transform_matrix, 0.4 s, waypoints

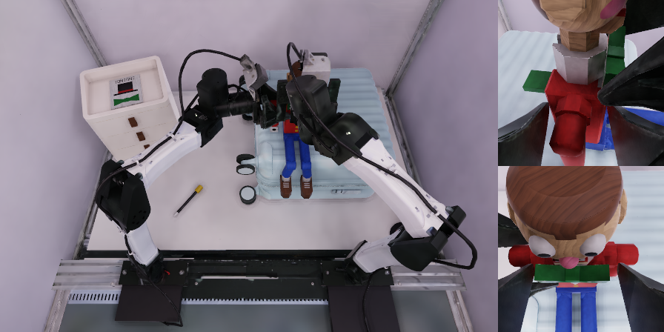R 330 -130 404, 94 -1 -33, -1 -100 1, 84. L 359 -88 361, 19 -98 -1, -98 -19 1, 57. Camera -198 -24 971, 52 4 -85, 1 -100 -4
right matrix: 0.329 -0.008 0.944 0.330 0.006 -1.000 -0.011 -0.130 0.944 0.010 -0.329 0.404; gripper: 0.084
left matrix: 0.008 -0.982 0.189 0.359 -0.008 -0.190 -0.982 -0.088 1.000 0.006 -0.009 0.361; gripper: 0.057

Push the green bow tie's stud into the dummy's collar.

right matrix: 0.330 -0.006 0.944 0.279 0.007 -1.000 -0.009 -0.130 0.944 0.010 -0.330 0.404; gripper: 0.085
left matrix: -0.002 -0.980 0.198 0.359 -0.007 -0.198 -0.980 -0.088 1.000 -0.004 -0.006 0.361; gripper: 0.016
